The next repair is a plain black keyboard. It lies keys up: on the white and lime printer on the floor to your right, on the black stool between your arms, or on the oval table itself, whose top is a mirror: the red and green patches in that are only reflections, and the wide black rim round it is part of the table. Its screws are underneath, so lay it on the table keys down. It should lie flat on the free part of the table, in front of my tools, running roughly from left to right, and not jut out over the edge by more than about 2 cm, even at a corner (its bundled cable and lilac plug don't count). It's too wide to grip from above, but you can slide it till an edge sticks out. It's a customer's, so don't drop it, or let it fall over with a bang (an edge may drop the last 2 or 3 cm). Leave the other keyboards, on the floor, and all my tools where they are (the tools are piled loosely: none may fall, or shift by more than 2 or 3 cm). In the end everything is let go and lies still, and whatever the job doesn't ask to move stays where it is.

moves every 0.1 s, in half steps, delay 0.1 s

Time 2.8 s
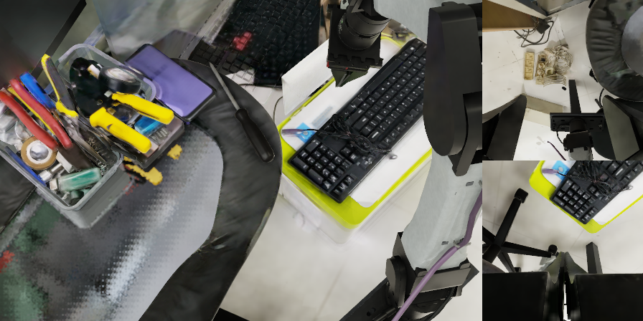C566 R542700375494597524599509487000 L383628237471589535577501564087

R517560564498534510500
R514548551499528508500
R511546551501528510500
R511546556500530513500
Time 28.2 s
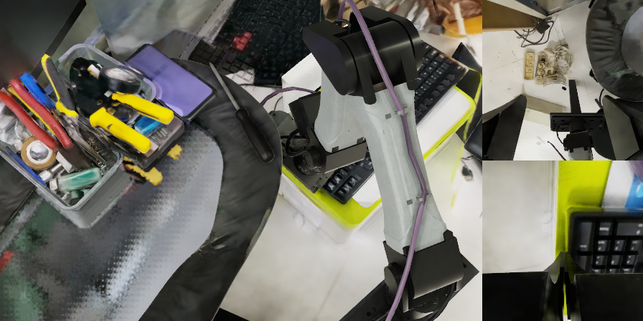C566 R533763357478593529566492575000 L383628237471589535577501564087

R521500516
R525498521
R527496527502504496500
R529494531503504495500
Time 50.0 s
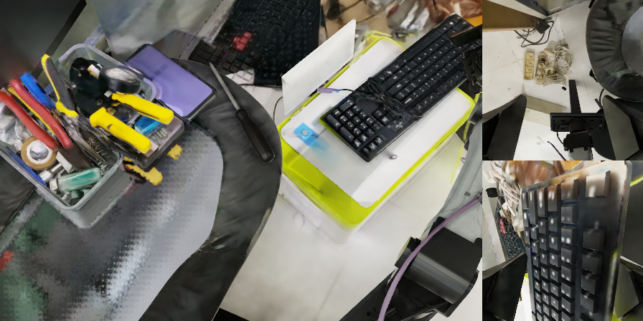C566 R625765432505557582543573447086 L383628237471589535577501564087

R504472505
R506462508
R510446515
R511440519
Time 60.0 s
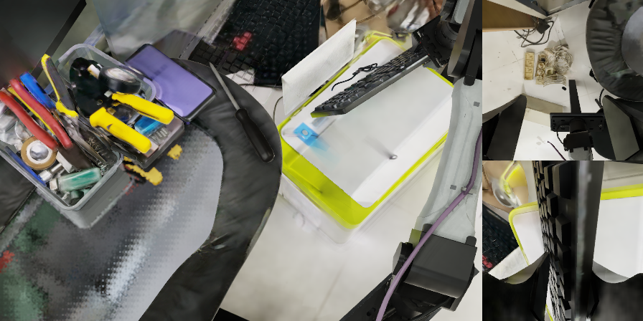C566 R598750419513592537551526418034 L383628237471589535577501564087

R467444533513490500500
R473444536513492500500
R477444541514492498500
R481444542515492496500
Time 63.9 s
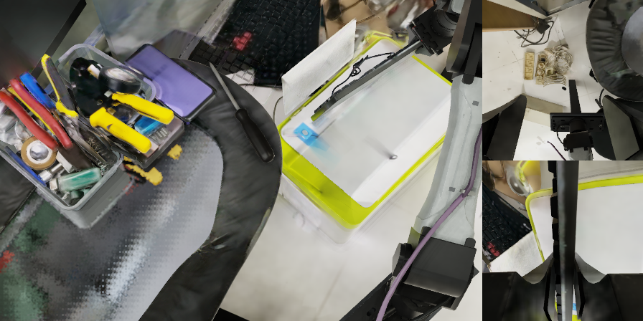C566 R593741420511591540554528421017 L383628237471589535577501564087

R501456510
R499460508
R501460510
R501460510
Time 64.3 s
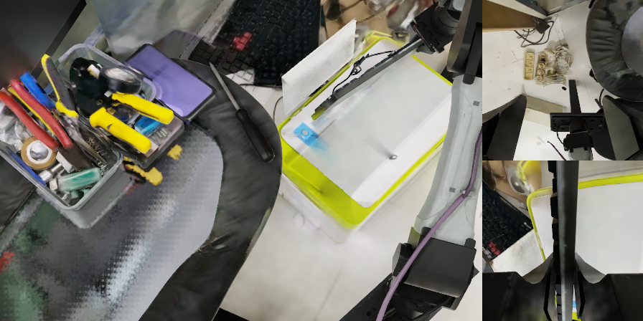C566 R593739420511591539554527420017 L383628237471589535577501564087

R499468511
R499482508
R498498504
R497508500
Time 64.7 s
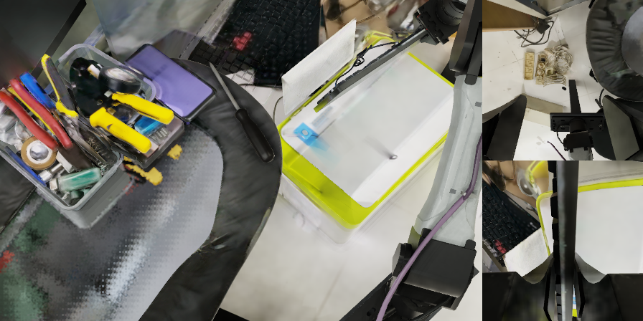C566 R594734421512590542555529422017 L383628237471589535577501564087

R497508500
R496508501
R496508501
R498508501
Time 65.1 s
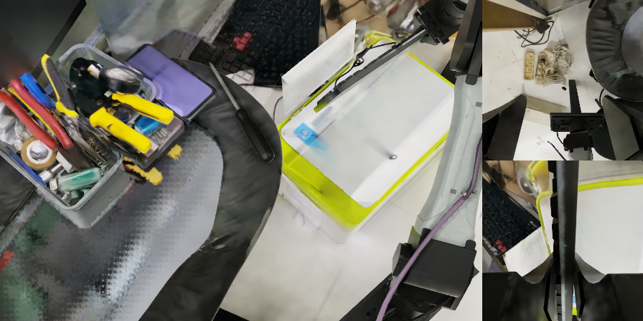C566 R594734421511590542555529422017 L383628237471589535577501564087

R498508501
R496478493503486495490
R496450485507474489490
R489428475509460482490
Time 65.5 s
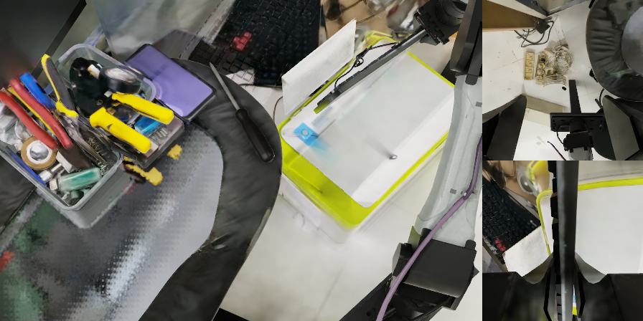C566 R593734420510590541557529423017 L383628237471589535577501564087

R486404478515454477490
R480392488519450473490
R472392492522448471490
R458400488520448468490
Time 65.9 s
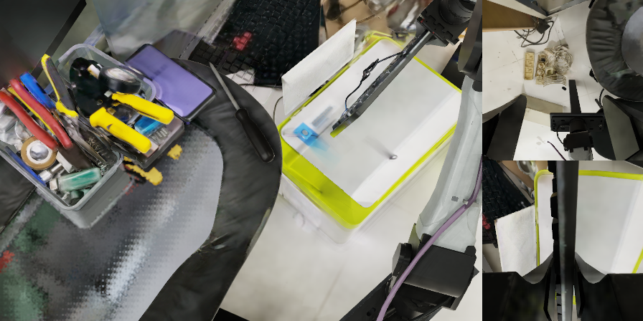C566 R591722413508589545573525437017 L383628237471589535577501564087

R441410482517448467490
R424414478513448466490
R418412474514450464490
R416406468515454462490
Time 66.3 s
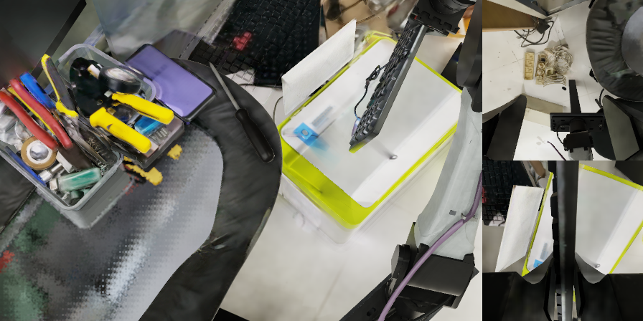C566 R581709408506585552590518460017 L383628237471589535577501564087

R418404464515458459490
R417404460514462457490
R417408454512466458490
R419418440506472461490
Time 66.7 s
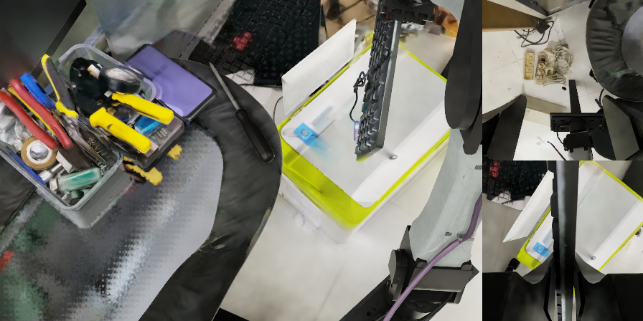C566 R564693403504581559599507485017 L383628237471589535577501564087

R422426432503478461490
R428430427503482461490
R431430424505486462490
R439428424508488462490
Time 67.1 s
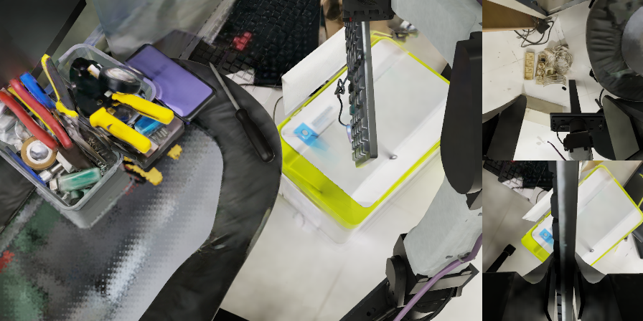C566 R548680394503578563600496501017 L383628237471589535577501564087

R443426423509490464490
R447426422512492464490
R452424420514494467490
R453418422518494469490
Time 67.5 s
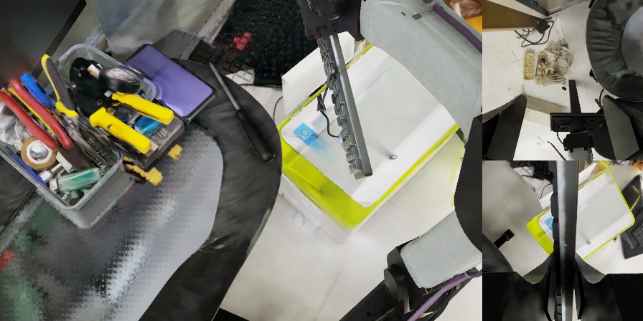C566 R532668381502575566597484516017 L383628237471589535577501564087

R455408425524496472490
R455400428528494474490
R457396427532494479490
R469410435530496480490
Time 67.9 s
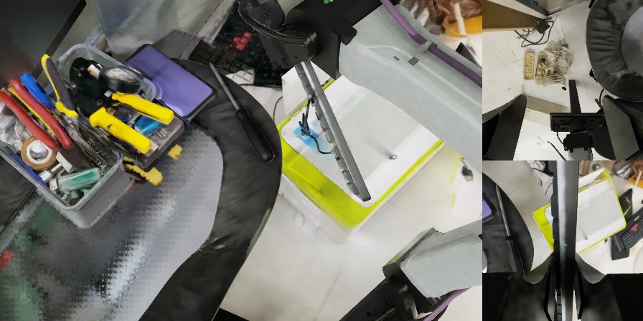C566 R518658366499572569592473530017 L383628237471589535577501564087

R481424446529498481490
R488434455529500481490
R504450476526506484490
R497450474528502487490
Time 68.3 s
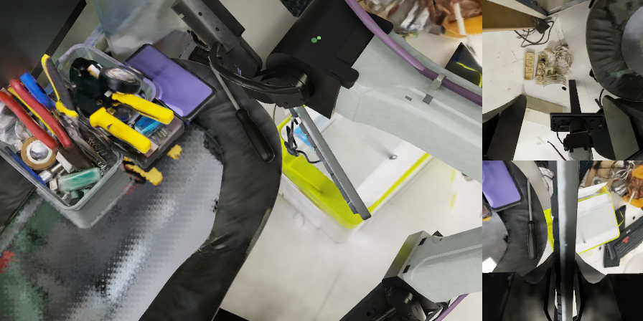C566 R508647351491567574585466541017 L383628237471589535577501564087

R490446469529496488490
R481438459534490487490
R488444476529496491490
R489448478529496491490
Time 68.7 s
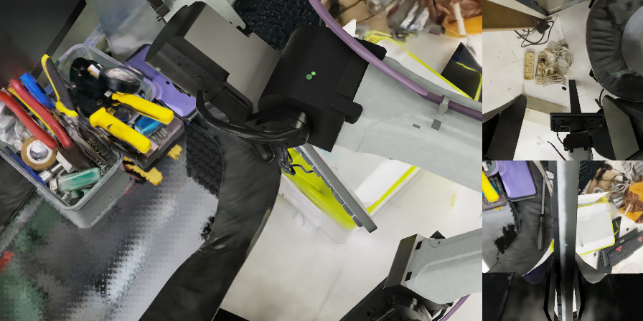C566 R502644342483564575578462550017 L383628237471589535577501564087

R487452475531492490490
R486454470531490487490
R472456461529482488490
R469456463531480487490
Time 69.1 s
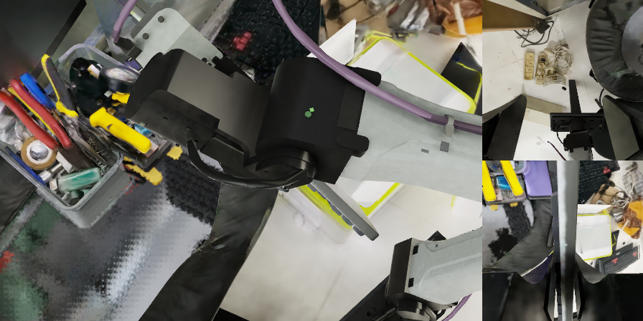C566 R496641333474561575570458558017 L383628237471589535577501564087

R479460478531486487490
R474468475531482484490
R468474472531478481490
R475476482531482484490
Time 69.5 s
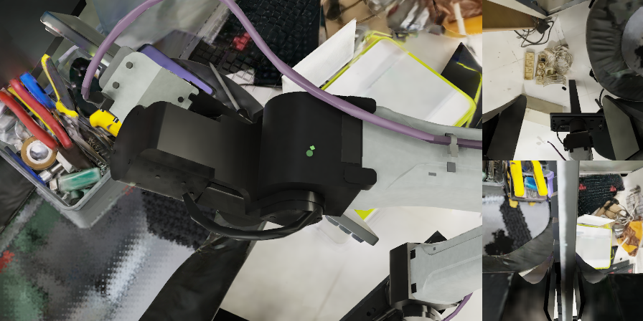C566 R490639323463560571558455568017 L383628237471589535577501564087

R465484477530478483490
R455490475531474481490
R460492487530482486490
R448500478528476484490
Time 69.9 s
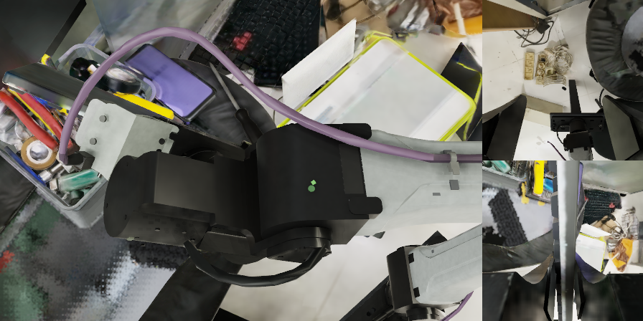C566 R486639315455560566543449575017 L383628237471589535577501564087

R441506474528472484490
R432516463529464481490
R426524452527456480490
R426532455527456480490
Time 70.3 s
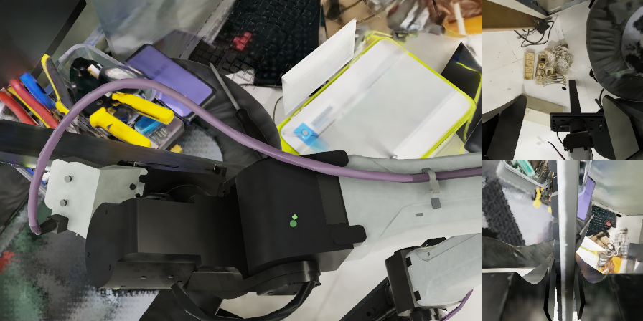C566 R479641307447560559524444579017 L383628237471589535577501564087

R428538458529456478490
R428544458530456480490
R428548458530454480490
R428550458530452483490
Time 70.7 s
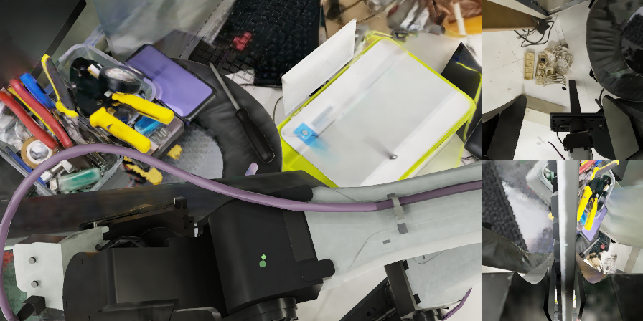C566 R471646298439564547498439580017 L383628237471589535577501564087

R427550459530452486490
R427552462529452488490
R425554464529450491490
R440538478526466497490
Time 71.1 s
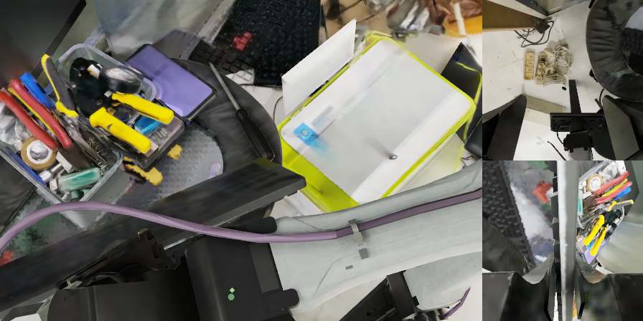C566 R464654290435568535475437574017 L383628237471589535577501564087

R445538481526468499490
R447534484525472502490
R449538486525472502490
R454534489523478502490
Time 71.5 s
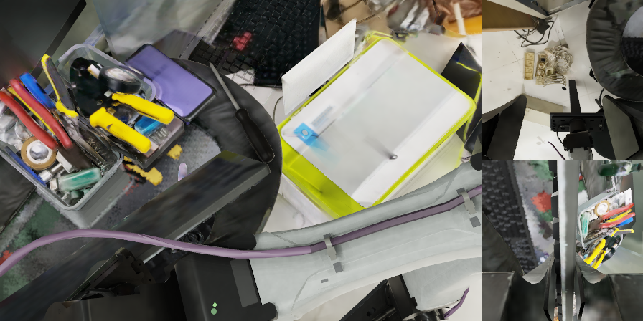C566 R459661285432570524457436563017 L383628237471589535577501564087

R459530495521484506490
R465524498519488507490
R467524501518492509490
R469522503518494509490
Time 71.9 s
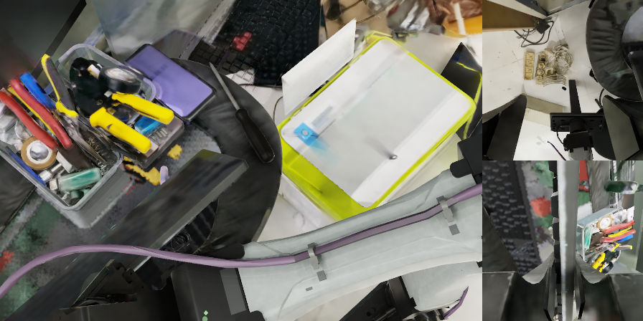C566 R457666283432571519449436557017 L383628237471589535577501564087

R469522503518496509490
R470522504518496509490
R470522504516496507490
R471518506516498507490
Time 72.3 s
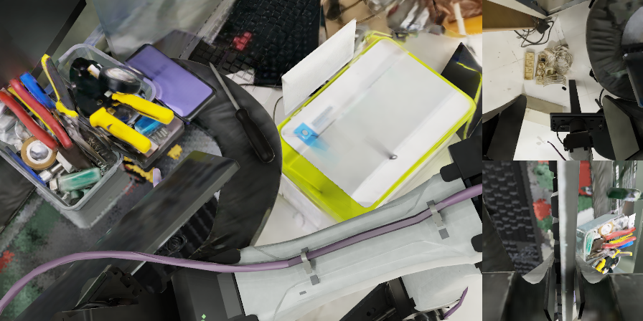C566 R456669282431571517447435554017 L383628237471589535577501564087

R472512508515500508490
R475508511516502510490
R478506511516504510490
R479506512515504508490
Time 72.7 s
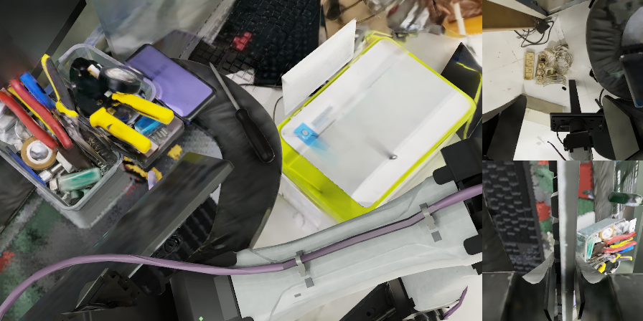C566 R455670282431571515445435553017 L383628237471589535577501564087

R479504512515504508490
R482502513515506508490
R485496513512506508490
R488488510511506509490
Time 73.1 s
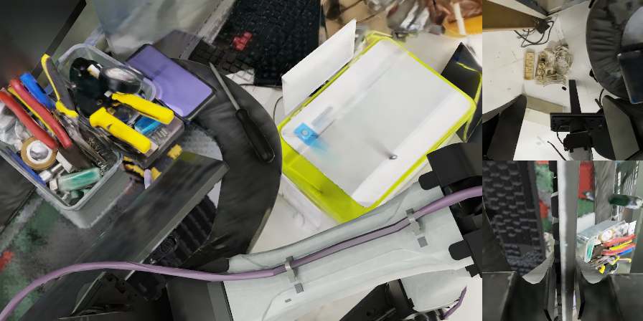C566 R454672282431570516445434551017 L383628237471589535577501564087

R491484511506506508490
R494488508504504505490
R500496506
hold
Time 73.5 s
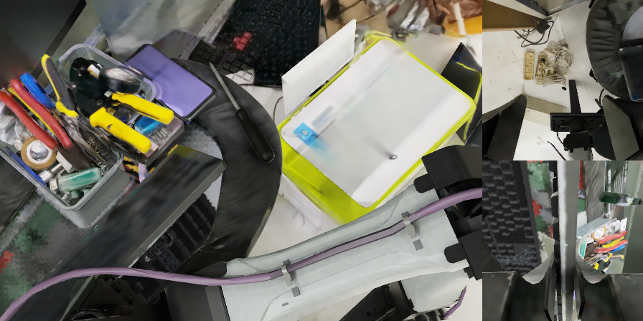C566 R452671283429567521448430549017 L383628237471589535577501564087

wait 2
R500506500
R500512500
R500514500
R502520499
R503524500
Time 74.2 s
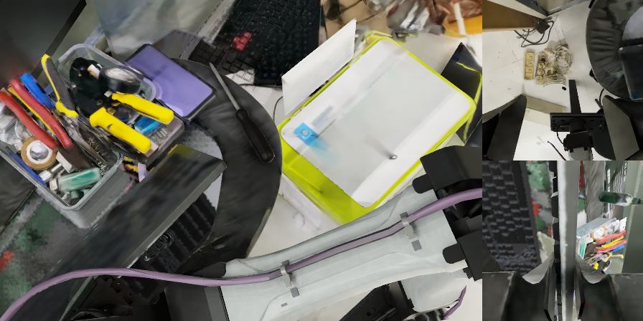C566 R452671283428567521449429549017 L383628237471589535577501564087

R503522500
R502522499
R500522500
R500520500
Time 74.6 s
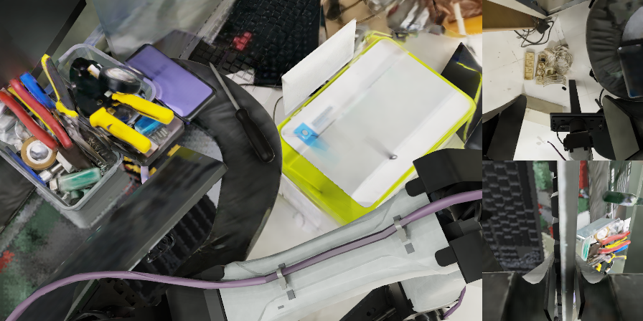C566 R453674283429567521448430549017 L383628237471589535577501564087

R500522500
R500524500
R500520500
R502522499
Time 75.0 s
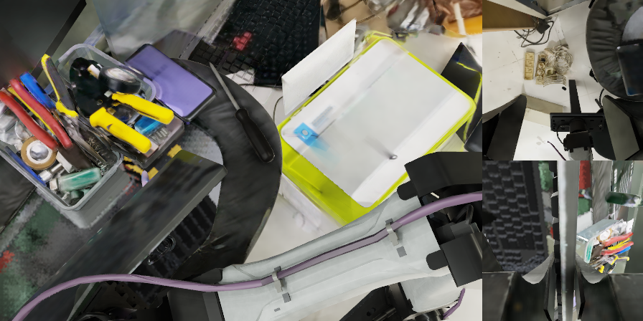C566 R452676283429567521448430549017 L383628237471589535577501564087

R502522499
R500520500
R500522500
R500522500
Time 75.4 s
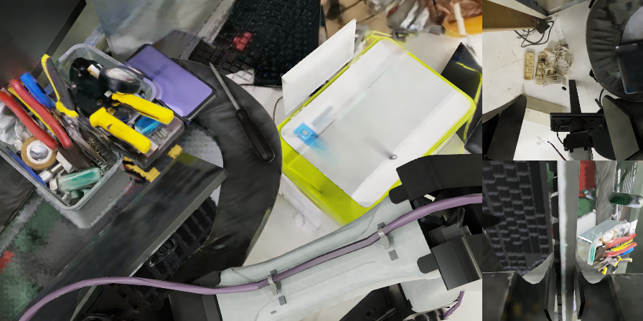C566 R452678283429567521448430549017 L383628237471589535577501564087

R502520499
R503522500
R503524500
R502522499
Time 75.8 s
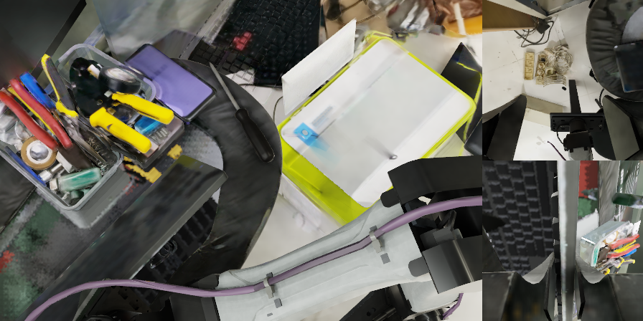C566 R452680283429567521448430549017 L383628237471589535577501564087

R502520499
R504518499
R504518499
R500500500500500500490
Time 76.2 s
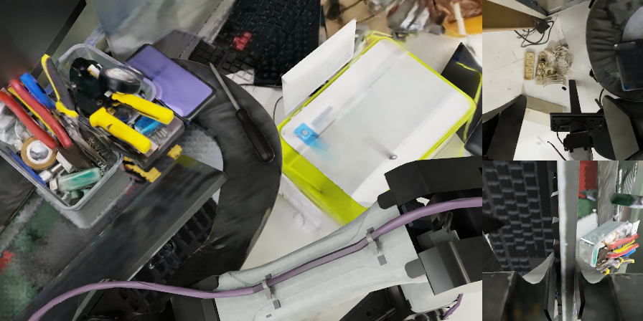C566 R452681283428566522450428548017 L383628237471589535577501564087

hold
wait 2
R500500500497498497540
R500500500495498494540
R500500500495498494540
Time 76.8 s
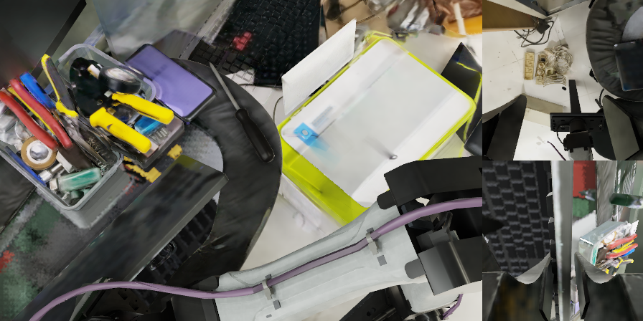C566 R452681283428565522450428548023 L383628237471589535577501564087

R502500496495498494533
R503504495494498492529
R506508492494498492515
R509516489494498492500
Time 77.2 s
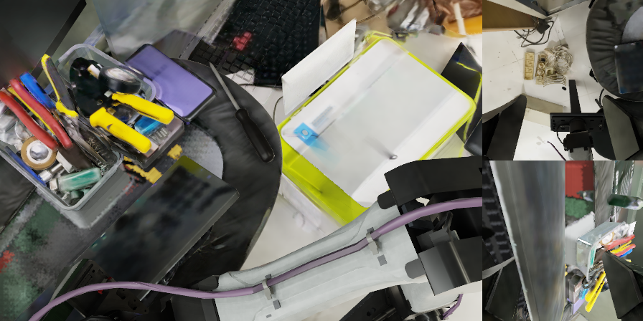C566 R451680283427565522450427547087 L383628237471589535577501564087

R513522487494498492500
R515530487494498492500
R517538489494500492500
R517544489494500492500
R515548490494500492500
